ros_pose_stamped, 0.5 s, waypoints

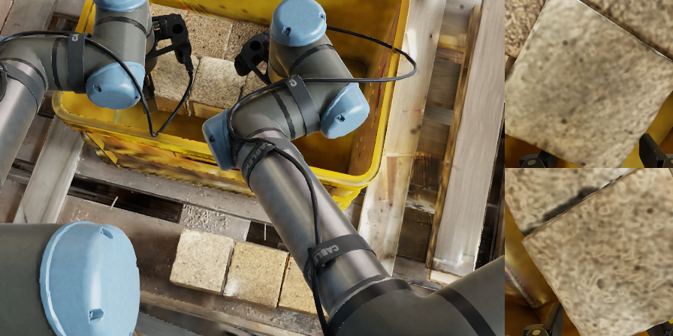R 527 25 99, -9 0 -100, 88 -47 -8, 72. L 520 289 100, -9 0 -100, -84 -53 8, 72. Camera 129 -19 1151, 27 7 -96, 25 -97 0
right_pose: {position: {x: 0.5273, y: 0.0248, z: 0.0991}, orientation: {x: -0.857, y: -0.513, z: 0.040, w: 0.024}}
right_gripper: {position: 0.0721}
left_pose: {position: {x: 0.5199, y: 0.2886, z: 0.1001}, orientation: {x: 0.874, y: -0.483, z: -0.039, w: 0.022}}
left_gripper: {position: 0.0717}

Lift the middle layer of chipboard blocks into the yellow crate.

right_pose: {position: {x: 0.5409, y: 0.0297, z: 0.0656}, orientation: {x: -0.856, y: -0.514, z: 0.037, w: 0.027}}
right_gripper: {position: 0.0712}
left_pose: {position: {x: 0.5339, y: 0.2840, z: 0.0654}, orientation: {x: 0.874, y: -0.485, z: -0.037, w: 0.025}}
left_gripper: {position: 0.0716}
